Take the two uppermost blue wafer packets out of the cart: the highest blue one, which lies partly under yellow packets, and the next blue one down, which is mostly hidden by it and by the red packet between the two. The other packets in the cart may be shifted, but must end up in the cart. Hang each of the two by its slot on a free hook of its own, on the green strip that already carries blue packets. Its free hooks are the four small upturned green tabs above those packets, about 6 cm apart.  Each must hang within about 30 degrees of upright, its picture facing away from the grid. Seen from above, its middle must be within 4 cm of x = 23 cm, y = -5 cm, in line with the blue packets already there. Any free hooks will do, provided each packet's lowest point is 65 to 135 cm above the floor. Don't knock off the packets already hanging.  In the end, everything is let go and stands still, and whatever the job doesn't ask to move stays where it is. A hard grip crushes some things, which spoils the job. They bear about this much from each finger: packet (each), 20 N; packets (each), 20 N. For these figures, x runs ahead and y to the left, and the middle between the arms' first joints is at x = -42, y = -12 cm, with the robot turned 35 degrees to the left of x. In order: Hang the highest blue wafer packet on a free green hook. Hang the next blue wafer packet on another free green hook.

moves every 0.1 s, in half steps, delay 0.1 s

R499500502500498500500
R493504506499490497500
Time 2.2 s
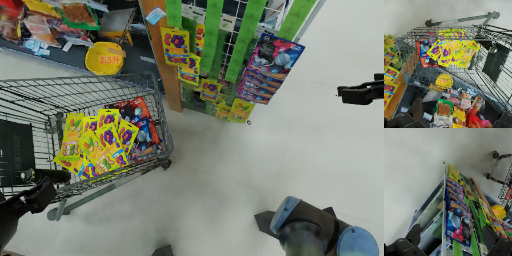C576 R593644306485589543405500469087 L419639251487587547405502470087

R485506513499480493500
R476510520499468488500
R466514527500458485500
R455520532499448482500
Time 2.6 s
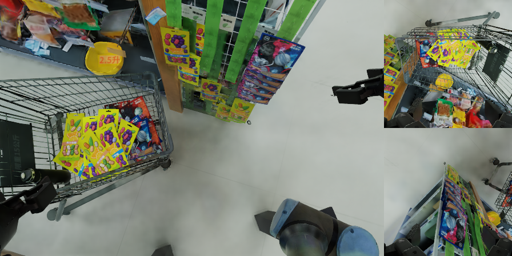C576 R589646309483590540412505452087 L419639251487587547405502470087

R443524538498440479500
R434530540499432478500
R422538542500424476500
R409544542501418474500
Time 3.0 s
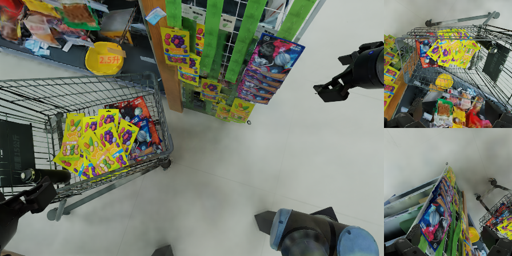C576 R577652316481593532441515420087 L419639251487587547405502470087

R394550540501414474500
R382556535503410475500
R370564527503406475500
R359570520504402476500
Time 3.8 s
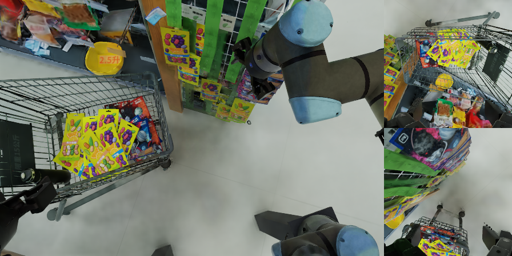C576 R528677323486598513559519421087 L419639251487587547405502470087

R345590459505406480500
R352588449504410482500
R361588442504416482500
R372584438503420484500
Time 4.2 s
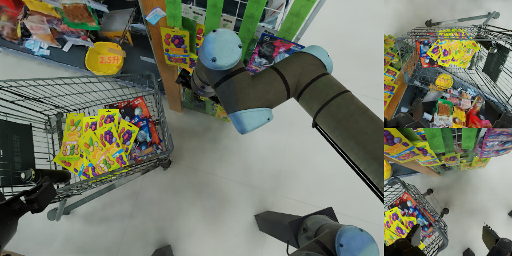C576 R500694314491599509594511468087 L419639251487587547405502470087

R384578435504428486500
R401570436503436488500
R417560441502448490500
R434550451502458490500
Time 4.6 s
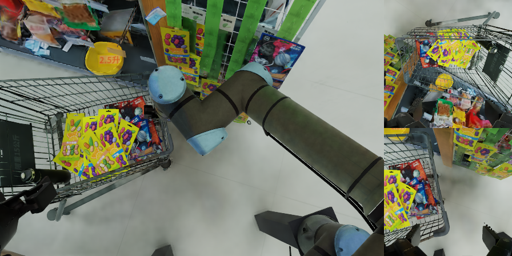C576 R481707302496600508599503510087 L419639251487587547405502470087

R453536464501468494500
R471522476502480496500
R486508492501492498500
R496502498
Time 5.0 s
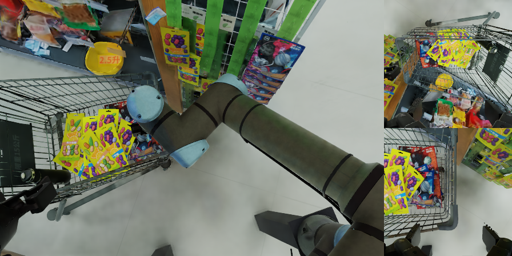C576 R475712297498600508597500525087 L419639251487587547405502470087

hold
hold
hold
R490510507
R466542522497500503500
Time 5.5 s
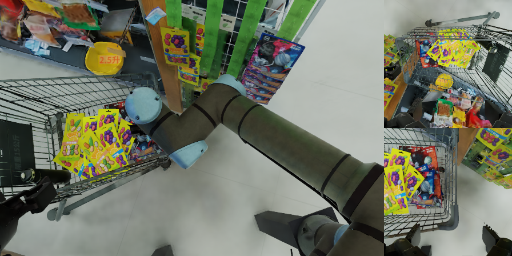C576 R475713297498600508597500525087 L419639251487587547405502470087

R435586543494500504500
R408632558493500506500
R397668563491500505500
R398696557491500505500
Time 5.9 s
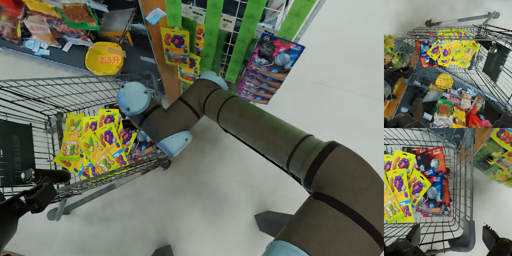C576 R460734307495600504597503525087 L419639251487587547405502470087

R409706547489498506500
R426694533491500505500
R447662520493500506500
R469606510
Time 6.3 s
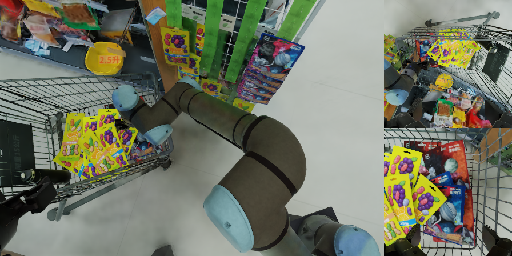C576 R446769314492600499597508524087 L419639251487587547405502470087

R486550502
R495512502
hold
hold
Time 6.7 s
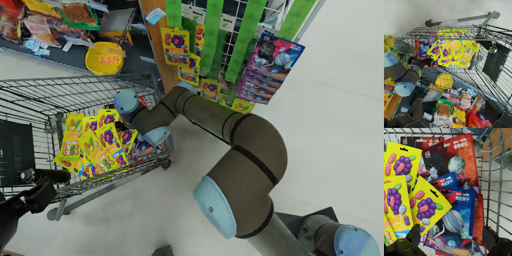C576 R444775314491600498597509524087 L419639251487587547405502470087

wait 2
R506508501496500498460
R513518501495500498460
R519524502493500497460
R519524502495500498471
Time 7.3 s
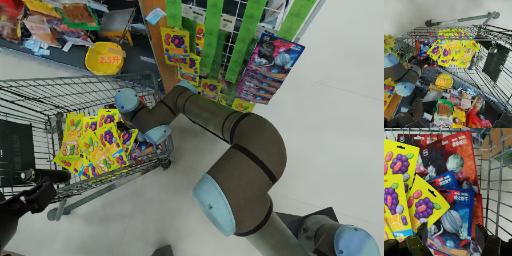C576 R446777314493600496597508524054 L419639251487587547405502470087

R521524503495500498487
R521526503495500498495
R522528501495500498500
R520526500495500498500
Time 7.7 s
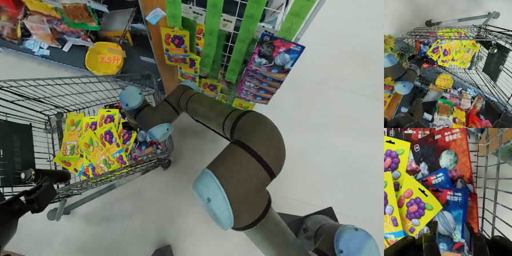C576 R449782315494600492597508524040 L419639251487587547405502470087

R517526501495500498500
R513528501
R506530501
R502530501
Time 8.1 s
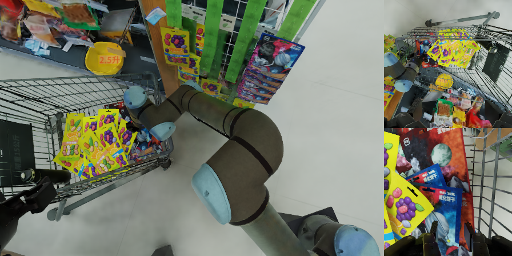C576 R451787315495599490597507524040 L419639251487587547405502470087

R500528500498500504500
R497526501498500505500
R487518499496500514500
R480512495496502518500
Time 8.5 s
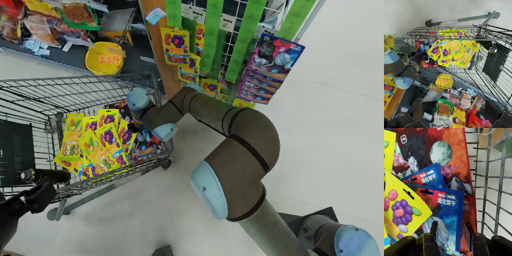C576 R451791315491599489597511524040 L419639251487587547405502470087

R476498496496502518500
R478492495497502512500
R480484495497500507500
R479478497498500505500
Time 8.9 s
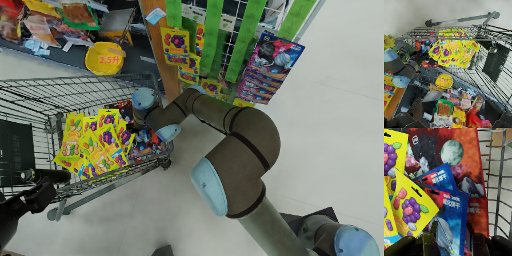C576 R446791314482597486595520522040 L419639251487587547405502470087

R477472496499500506500
R477470498
R475472497500502504500
R476476496
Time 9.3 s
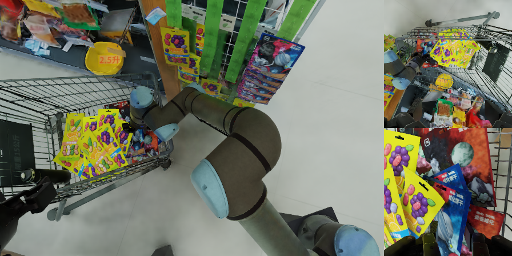C576 R443787313480597486595523522040 L419639251487587547405502470087

R474476495499504506500
R473476497499504506500
R473478497499504506500
R471482496498504505500
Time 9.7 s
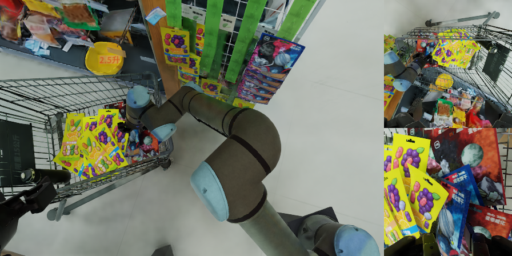C576 R438783312476596486595526519040 L419639251487587547405502470087

R472486494499504506500
R470488493499504506500
R483496494
R483498494499504502500
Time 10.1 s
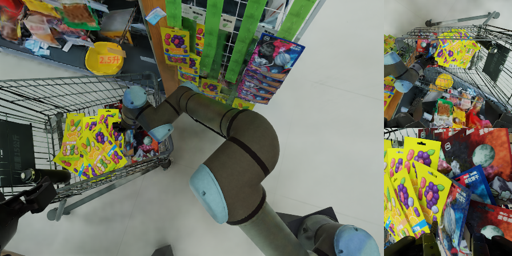C576 R433781311473595486594530517040 L419639251487587547405502470087

R482498496
R480498495499504502500
R483500494501504498500
R485502495
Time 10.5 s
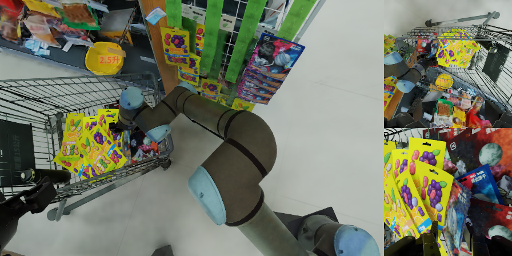C576 R430781311472595486594530515040 L419639251487587547405502470087

R485504495500502496500
R488504497
R488504497500502496500
R488504497
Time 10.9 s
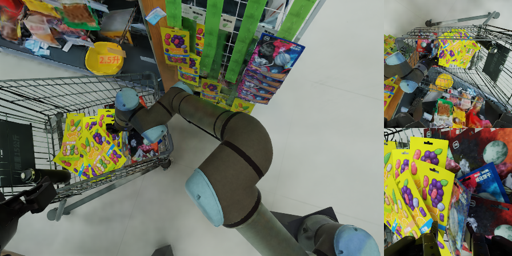C576 R428781310474595486595528514040 L419639251487587547405502470087

R490504498502502495500
R491502496
R493502497
R493502497499500497500
